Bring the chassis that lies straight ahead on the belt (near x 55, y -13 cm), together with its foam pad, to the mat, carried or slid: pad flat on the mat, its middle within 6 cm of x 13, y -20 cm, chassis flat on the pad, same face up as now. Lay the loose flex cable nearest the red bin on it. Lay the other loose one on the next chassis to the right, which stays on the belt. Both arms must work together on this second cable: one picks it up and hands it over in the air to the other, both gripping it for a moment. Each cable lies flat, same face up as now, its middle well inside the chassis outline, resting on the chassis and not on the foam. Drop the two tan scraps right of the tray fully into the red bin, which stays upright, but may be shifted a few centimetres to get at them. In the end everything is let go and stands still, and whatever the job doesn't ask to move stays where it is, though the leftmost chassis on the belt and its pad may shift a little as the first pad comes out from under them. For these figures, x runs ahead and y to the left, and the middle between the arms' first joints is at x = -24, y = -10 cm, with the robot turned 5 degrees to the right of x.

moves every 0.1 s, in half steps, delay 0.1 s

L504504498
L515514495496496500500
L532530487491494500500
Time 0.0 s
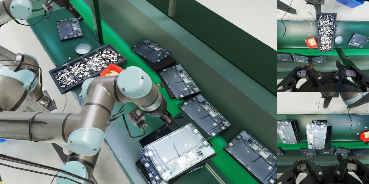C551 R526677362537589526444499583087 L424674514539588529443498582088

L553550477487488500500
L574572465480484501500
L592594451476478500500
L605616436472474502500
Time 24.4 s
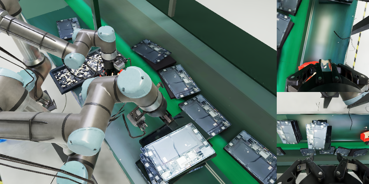C551 R526677362537589526444499583087 L465738460500600500430500428032

L498506501
hold
hold
hold
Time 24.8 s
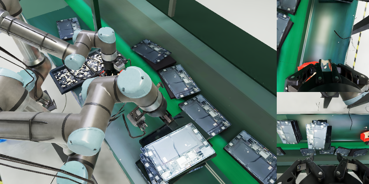C551 R526677362537589526444499583087 L465739460500600500430500428032

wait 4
L502496499
L502496499
hold
hold
hold
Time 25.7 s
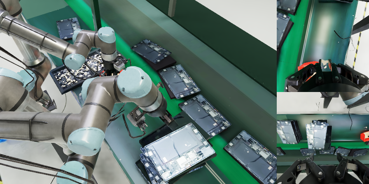C551 R526677362537589526444499583087 L465739460500600500430500428032

hold
L501502502500502500490
L501506506500506500490
L501510515500514500490
L504516527500522500490
L503526539501530502490
L504532549501538502490
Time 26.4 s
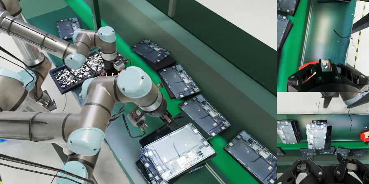C551 R526677362537589526444499583087 L466739462500600500427500432032

L504538558501544502490
L502542568500550500490
L501546575500556500490
L499550580500560500490
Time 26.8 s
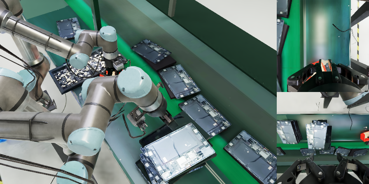C551 R526677362537589526444499583087 L466743469500600500414500449032

L496552584500564500490
L492554586501566502490
L489554587501566502490
L486554587501564502490
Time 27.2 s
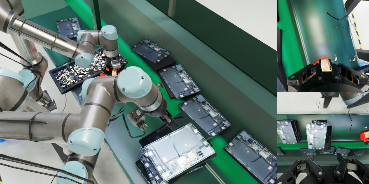C551 R526677362537589526444499583087 L466749478500600500405500470032

L484552583500562500490
L483550579500558500490
L482546573500554500490
L480542565500550500490
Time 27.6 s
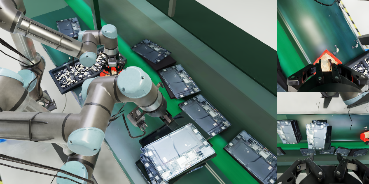C551 R526677362537589526444499583087 L465754488500600500400500496032

L482536555498542501490
L484530545499534503490
L487522533499524503490
L492516521501516502490
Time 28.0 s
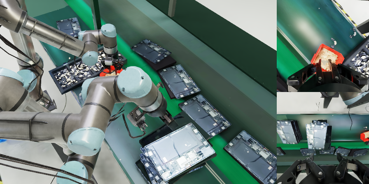C551 R526677362537589526444499583087 L463758495500600500401500514032

L494510512500510500490
L498506505
L497506504
L496506502
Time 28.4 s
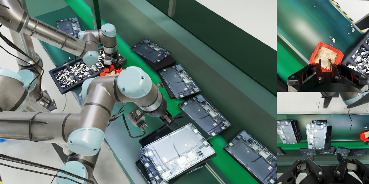C551 R526677362537589526444499583087 L462760497500600500402500520032

L498504501
hold
hold
hold
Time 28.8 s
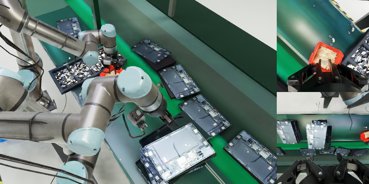C551 R526677362537589526444499583087 L462760497500600500402500520032

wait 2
L500500500500498500516
L500500500500498500516
L500500500500500500516
L500500500500500500516
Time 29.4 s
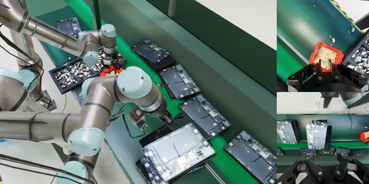C551 R526677362537589526444499583087 L462760497500600500402500520032

L500476500500500500520
L500454500500500500506
L500432500500500500510
L502416499500500500510
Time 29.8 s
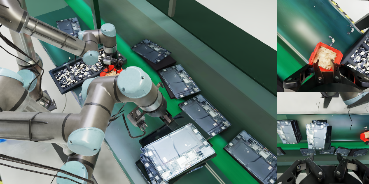C551 R526677362537589526444499583087 L462758497500600500402500520049

L502432499500500500507
L502452499500500500505
L500470500
L500484500
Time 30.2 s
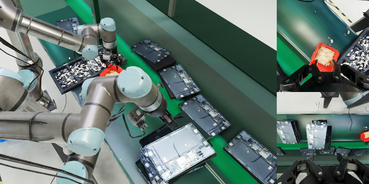C551 R526677362537589526444499583087 L462750497499600500402499519057

L500492500
L502498499
hold
L502504499
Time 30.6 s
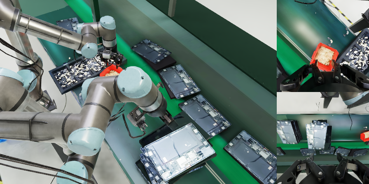C551 R526677362537589526444499583087 L462748497500600500402500519057

L501504502
L501504502
L500504500
L498504501
L498504501
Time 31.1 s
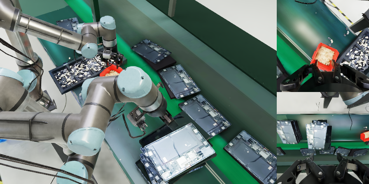C551 R526677362537589526444499583087 L462748497500600500402500520057

hold
hold
hold
hold
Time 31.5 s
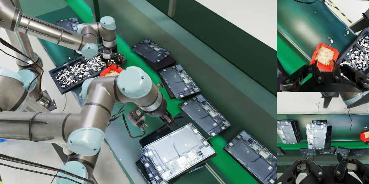C551 R526677362537589526444499583087 L462749497500600500402500519057

hold
L507500501501500497500
L529506501504498494500
L564512505507494488500
L605522507510488480500
L649528506513484472500
L686534504513478463500
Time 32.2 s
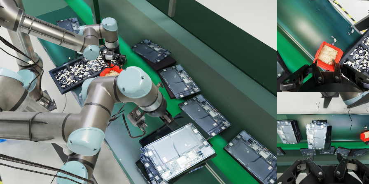C551 R526677362537589526444499583087 L470751498505600503401505517057

L716542501514474456500
L734546494512470447500
L744550485511468444500
L746552475508466438500
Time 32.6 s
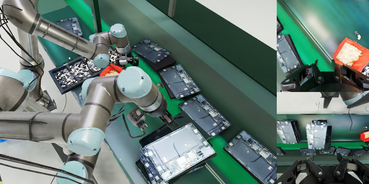C551 R526677362537589526444499583087 L493756498520597509402520508057

L737554466505466436500
L723554460500466436500
L702552454497466437500
L678550450493470439500
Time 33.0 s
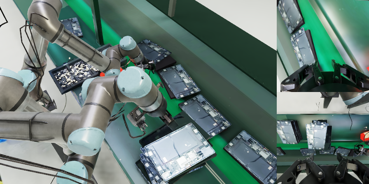C551 R526677362537589526444499583087 L521762495543589516410544495057

L651544450491472444500
L623540452492476451500
L594532459492480460500
L565522469492486470500
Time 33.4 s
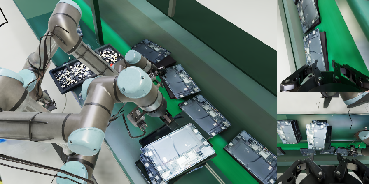C551 R526677362537589526444499583087 L541768490560577520424563484057

L541514480495492480500
L524508486497496488500
L514502493499498494500
L507500497
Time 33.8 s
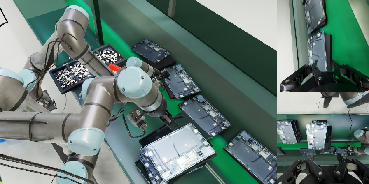C551 R526677362537589526444499583087 L547770487567572521432570479057

L505500497
L504498498
hold
hold
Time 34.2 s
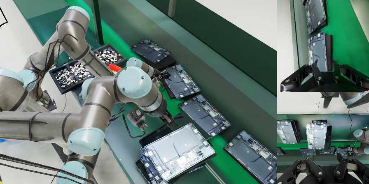C551 R526677362537589526444499583087 L547771487567571522432571479057

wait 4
L492500502
L480500505
L473500509500502500500
L477498507
L484496508
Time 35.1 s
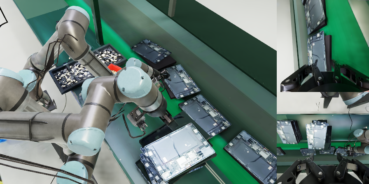C551 R526677362537589526444499583087 L546771487567571522432571479057

L489496505
L495496503
L496496502
L498496501
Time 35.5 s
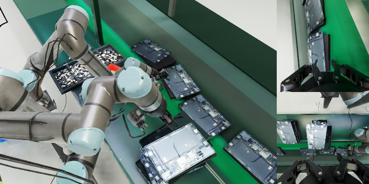C551 R526677362537589526444499583087 L544771487567571521432571479057

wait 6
R503498501
R514492502
R532484507500502504500
R554476512501504506500
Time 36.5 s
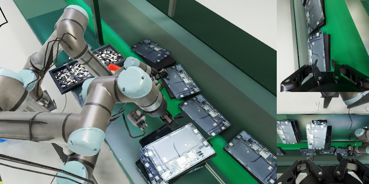C551 R526677362537589526444499583087 L544770487568571521432571479057

R581468521500504509500
R606466531500506509500
R633466545499506512500
R659472563499508512500
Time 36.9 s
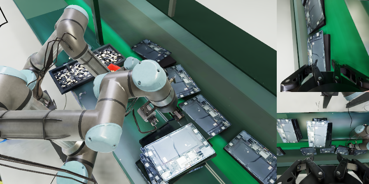C551 R535673364535590526445497584087 L544770487568571521432571479057

R683484585498510514500
R702502612498510514500
R718524640496512515500
R669526616496508511500
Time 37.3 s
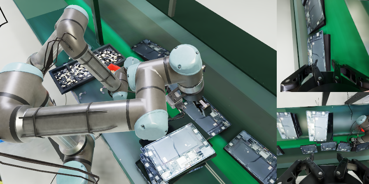C551 R556671373530592524449495586087 L544770487568571521432571479057

R672548641496510511500
R675574671495510509500
R637564643496508506500
R646592676495510507500
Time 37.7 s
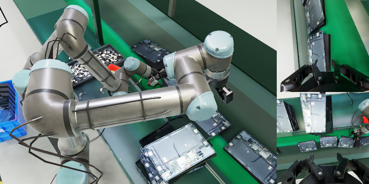C551 R577676390527594521452494588087 L544770487568571521432571479057

R644622708495510507500
R612604673495508504500
R611634708494510505500
R575604657495506504500
